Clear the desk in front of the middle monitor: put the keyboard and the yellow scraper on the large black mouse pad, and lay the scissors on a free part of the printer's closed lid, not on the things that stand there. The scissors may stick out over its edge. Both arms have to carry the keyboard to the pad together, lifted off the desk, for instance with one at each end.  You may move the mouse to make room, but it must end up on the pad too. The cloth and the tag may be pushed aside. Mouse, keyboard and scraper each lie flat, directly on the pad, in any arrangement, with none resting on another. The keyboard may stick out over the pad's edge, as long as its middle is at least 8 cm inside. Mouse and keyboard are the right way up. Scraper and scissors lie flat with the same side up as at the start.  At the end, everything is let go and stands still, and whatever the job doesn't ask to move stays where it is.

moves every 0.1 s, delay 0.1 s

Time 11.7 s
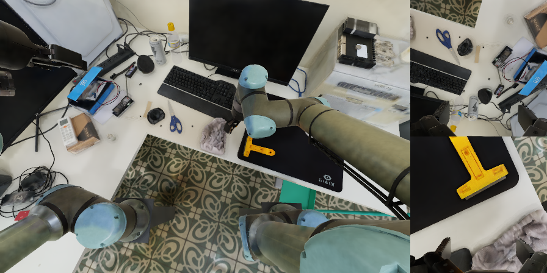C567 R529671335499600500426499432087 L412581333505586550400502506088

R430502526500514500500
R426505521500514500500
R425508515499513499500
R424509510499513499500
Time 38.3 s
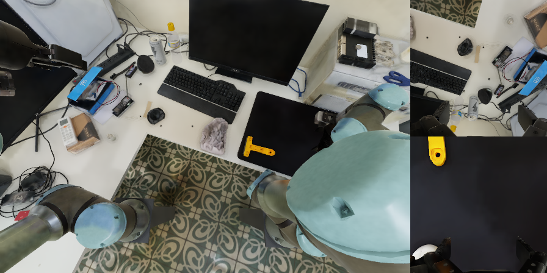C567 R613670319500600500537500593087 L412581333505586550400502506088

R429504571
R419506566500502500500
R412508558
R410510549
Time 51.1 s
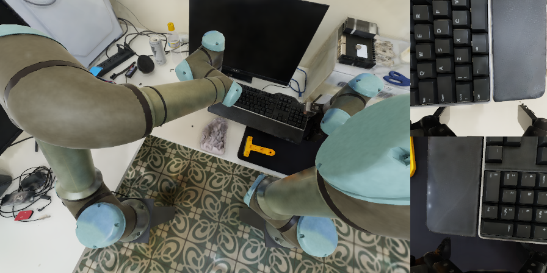C567 R613676329501600500535500594087 L504677377500600500455500411087

R510499495 L517500493
R513500493 L520499492500502499500
R513500492 L520499492
R513500492 L519499491
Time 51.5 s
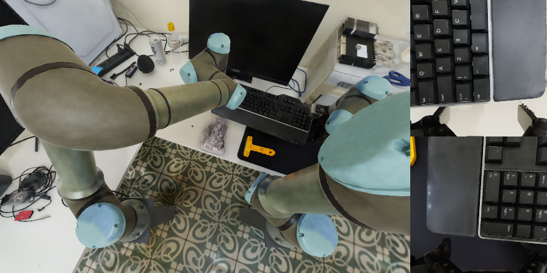C567 R618676327501600500535500594087 L508677375500600500455500411087

R513500493 L520499491
R513500493 L520499491
R509500495 L516499493
R509501495 L515499493
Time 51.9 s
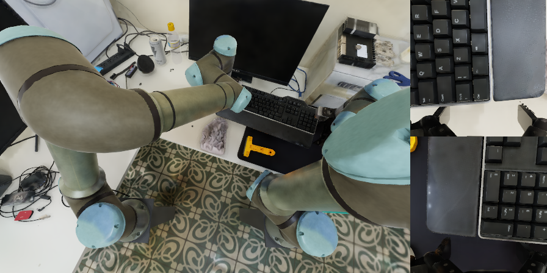C567 R623676325501600500535499594087 L514677372500600500454500411087

R510501494 L516499493
R513501493 L520499491
R513500493 L520499491
R513501493 L519499491
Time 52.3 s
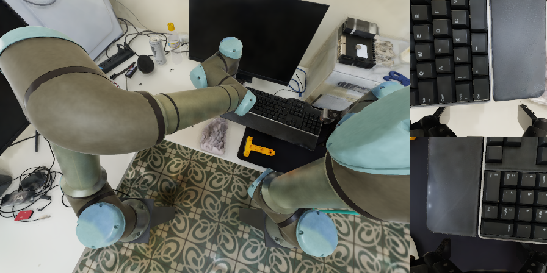C567 R628676322501600500535499594087 L518677370500600500454500411087

R513501493 L520499491
R513501493 L519499491
R509500495 L515499493
R509501495 L515499493
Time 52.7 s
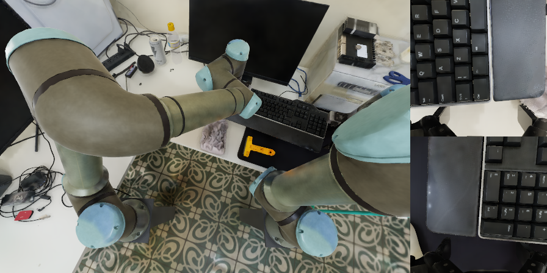C567 R633677320501600500535499594087 L523677367500600500454500411087

R510501494 L516499492
R513501493 L520499491
R513501493 L519500491
R513501493 L519500491
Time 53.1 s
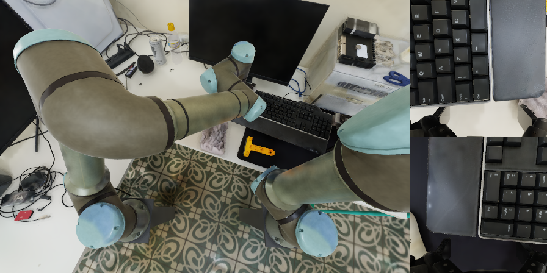C567 R637677317501600500535499594087 L528677365500600500454500411087

R513501493 L519499490
R513501493 L520499491
R509501495 L515499493
R508504495 L514502493
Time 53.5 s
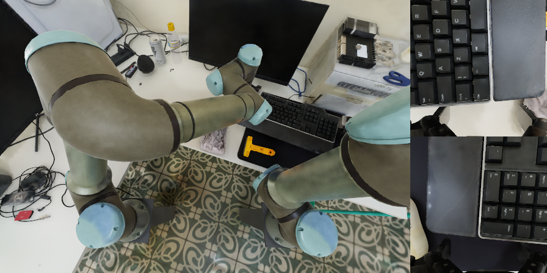C567 R643677315501600500535499594087 L533678363500600500454500411087

R507506496 L514504493
R509508495 L516506493
R506506496 L513503495
R504507497 L511504496
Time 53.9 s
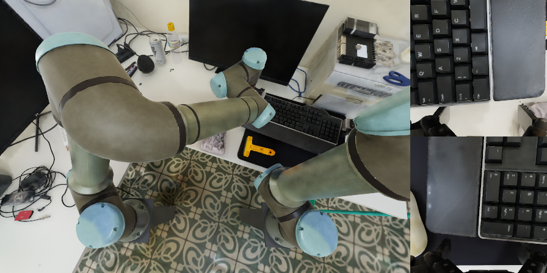C567 R646679313501600500535499594087 L537680361500600500454500411087

R502508498 L509506496
R501510498 L508508496
R501509498 L508507496
R500508498 L507506497
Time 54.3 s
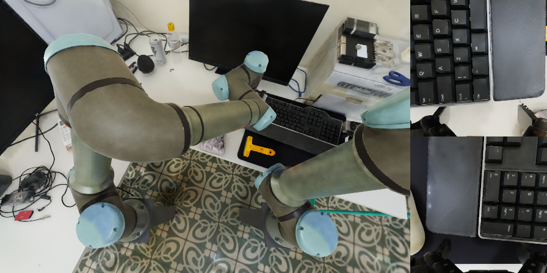C567 R648681312501600500535499594087 L538682360500600500454500411087

R500508499 L507506497
R499508499 L506505497
R499507500 L505505497
R498506499 L505504497
